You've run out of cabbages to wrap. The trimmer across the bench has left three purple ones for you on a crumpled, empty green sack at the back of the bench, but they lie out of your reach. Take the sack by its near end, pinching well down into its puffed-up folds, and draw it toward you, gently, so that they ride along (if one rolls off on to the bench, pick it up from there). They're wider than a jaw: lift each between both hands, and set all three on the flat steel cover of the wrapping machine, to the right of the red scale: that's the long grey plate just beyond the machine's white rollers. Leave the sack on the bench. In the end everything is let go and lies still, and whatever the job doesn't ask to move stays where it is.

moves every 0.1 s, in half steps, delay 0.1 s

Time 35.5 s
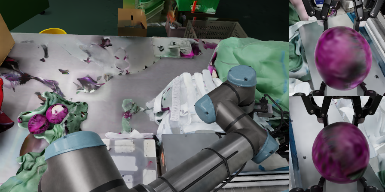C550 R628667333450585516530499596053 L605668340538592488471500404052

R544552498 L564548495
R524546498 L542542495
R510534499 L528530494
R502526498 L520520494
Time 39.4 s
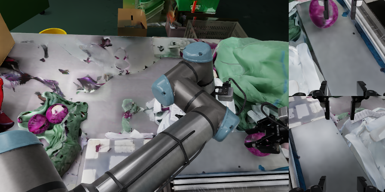C550 R596655332449584519536500593052 L564655344536592486464500407051

R257508500502508502500 L266504507500508502500
R257508500502508504500 L266506505500508502500
R257508498500508504500 L266506505500508502500
R257508498500508504500 L266506505500508502500
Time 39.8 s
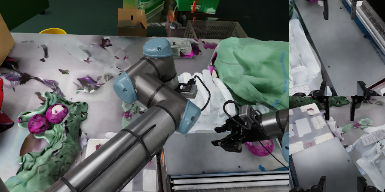C550 R567656333449583522539500592052 L535655346535593485461500408051

R257508498500508504500 L266506505500508504500
R257506500502508504500 L266506507500508504500
R262512507502508504500 L268510515502508504500
R262518515502508504500 L271516523502508502500
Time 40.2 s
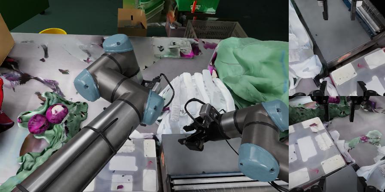C550 R538657333448582524542500591052 L507656347533593484458500409051

R270532535502508504500 L279530542502508502500
R274544553500508504500 L284542560500510502500
R279556568500510502500 L289554575500510502500
R282564578500510502500 L292562587500510504500
